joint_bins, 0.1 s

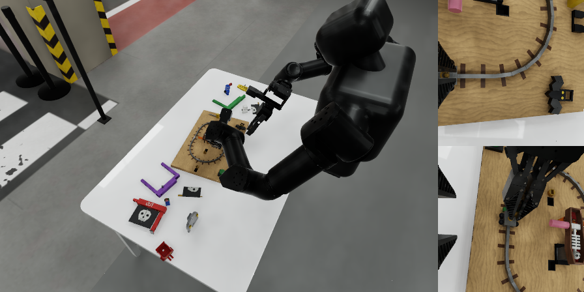R joints -20 -51 44 -120 -105 44 -48, 353 -73 132, 34 40 -85, 29 -90 -31, 37. L joints -35 25 -58 -86 -3 44 -48, 441 -14 54, 8 -51 -86, -99 -16 0, 6. Camera 49 745 1082, 31 -55 -78, -87 -50 0

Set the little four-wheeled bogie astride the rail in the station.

128 128 128 128 128 128 128 94 128 128 128 128 128 128 128 0
